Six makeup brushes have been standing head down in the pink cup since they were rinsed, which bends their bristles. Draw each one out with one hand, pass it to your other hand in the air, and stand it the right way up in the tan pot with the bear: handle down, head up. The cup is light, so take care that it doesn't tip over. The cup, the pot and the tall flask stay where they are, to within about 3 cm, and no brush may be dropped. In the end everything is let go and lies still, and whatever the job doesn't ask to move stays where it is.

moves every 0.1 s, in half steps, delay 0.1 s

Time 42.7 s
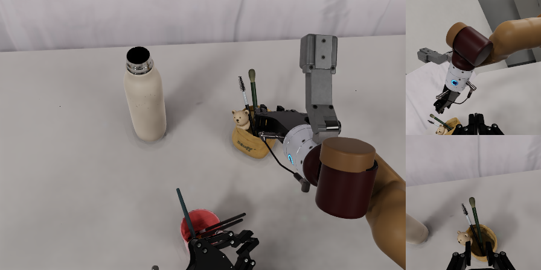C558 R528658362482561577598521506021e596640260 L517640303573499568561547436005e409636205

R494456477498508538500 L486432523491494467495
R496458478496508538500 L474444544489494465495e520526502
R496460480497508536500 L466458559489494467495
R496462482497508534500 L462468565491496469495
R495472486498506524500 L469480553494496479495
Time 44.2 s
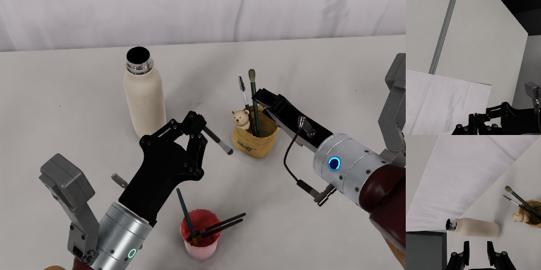C558 R520632347451537579548587489026e591653244 L499620337552469579574471440005e426651215

R490454479496508538500 L474488538487494465495
R488452479496506540500 L477488536487492465495e548528506
R490454481496506538500 L481488528489494465495e548526504
R492464481497506532500 L482492520491494469495
R493470485498506524500 L485498515492496479495
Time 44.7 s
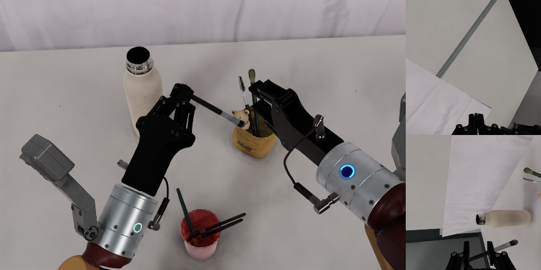C558 R517622343446524581520597484026e584657238 L495617344539463584564445446005e435656217

R497476490498504520500 L489498511492496479495
R499478492500502518500 L489500511492496481495
R499482492500504516500 L491500507494496483495
R499486492499504514500e507500495 L489498505495496486495
R499488494499502510500e514498501 L492498503497498488495
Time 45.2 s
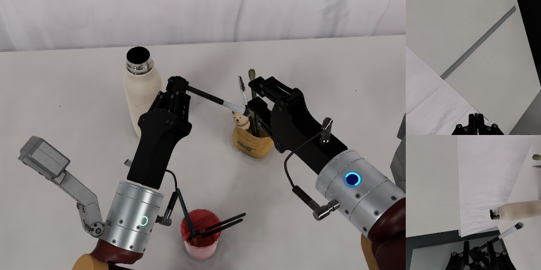C558 R516617340445516582503598483026e580659234 L494616347531463588556432452005e441659217

R500496498 L489498507494496479495
R500496500 L489498509489494469495
L491500507485494462495
L491498505487496463495
Re515496507 L492498503487496463495
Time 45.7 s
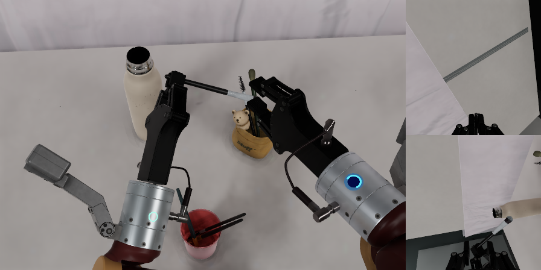C558 R516616340446515582501598482026e581659234 L492616348518465592536416460005e450662217

Re515496507 L490500503487494463495
L492500501487494463495
L494502501487494463495
L494500501489494467495
L494502499489496471495e509500511
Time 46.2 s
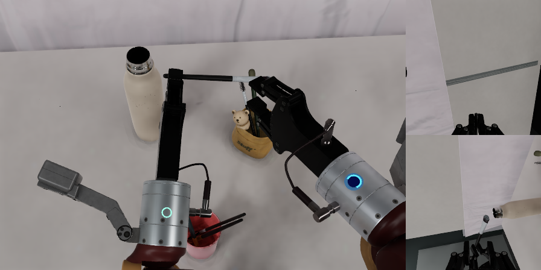C558 R516616340445515582501598483026e583658234 L492615349504471596508405471005e461664216

L492502499494498483495e489498511
hold
hold
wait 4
R484504525
R467508551500498498500
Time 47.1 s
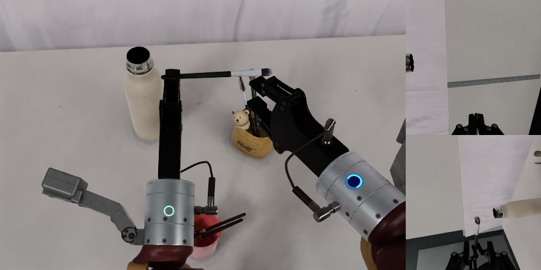C558 R515616340445515583500599483026e583658235 L491616349501474597502403474005e461664218

R476508540
R483506529500500498491 Le473494514
R479508532500500500491 Le466494517
R484508523498498500477e504490524 L504498500
R493504509498500500482e515492515
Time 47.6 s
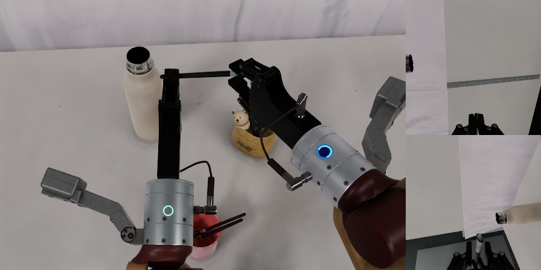C558 R510617349445515582501599483014e579656242 L491615349501474596502404474005e458663219

R502502504500502498491
R500502504500500498494 Le477494512
R502502504500500498494 L500502500498500500520e475494512
R504502504500500500494 L502500498500500500520
R508502503 L499502494500500500516
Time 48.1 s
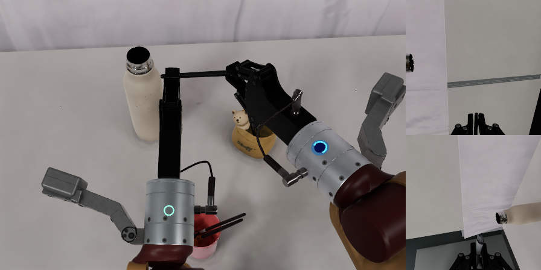C558 R509617350444515582502598483007e582655244 L491615349501474597502403474014e455663220

R514504503 L493506489
R524504502502498496494 L486510477
R532502503505496492494e536494499 L481512466
R536504505510490483494 L479512464497502510500
R533504507517484473494 L481514464494504520500
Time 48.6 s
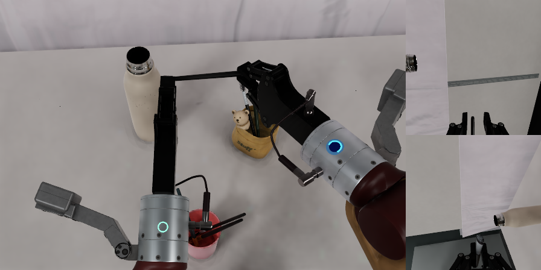C558 R513618350442516580506599485007e586654244 L489617344502474597503403474024e452662215

R535508511517482469494 L483516468493506528500
R533512513517482469494 L487520471493508528500
R529512517517482469494 L486522473495508528500
R524516518517482469494 L488526473493508528500
R518520520517480469494 L490530475493508528500
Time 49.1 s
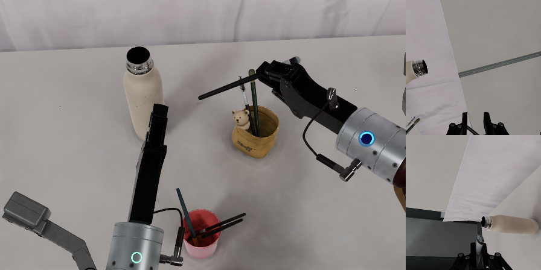C558 R519620352433520572533594504007e600648247 L487622336514481597524405478024e438659207

R514526519517480469494 L492530477493508528500
R514526521517480469494 L494532479493508528500
R510528521517480469494 L496534482493506528500
R508528523517482471494 L498538484495506528500
R506530523515482471494 L500540484493508528500
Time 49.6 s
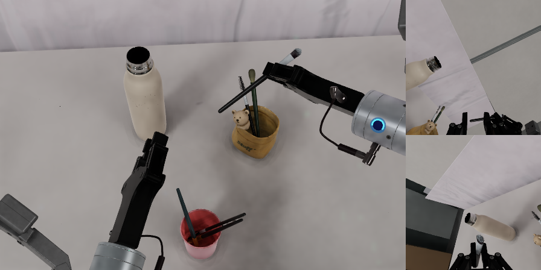C558 R522626356427528563553580527007e607640253 L486630331525491596545413480024e426652202

R504532524515480469494 L501542484493510529500
R504532524517480469494 L501542484493508529500
R504532524517480469494 L503544484493508528500
R502534524517480469494 L503544484493508528500
R502532526517480469494 L501544486493508528500
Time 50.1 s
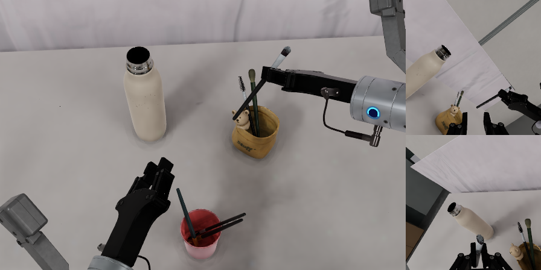C558 R522634361425538554565558549007e609632260 L487640327533504594565426480024e418645201

R502534526515480469494 L503546486491508527500
R502532526515482469494 L503546486493508528500
R502532524517482469494 L501542486493508528500
R500530524517480471494 L501542486493508528500
R500530522515480473494 L501536488496508526500
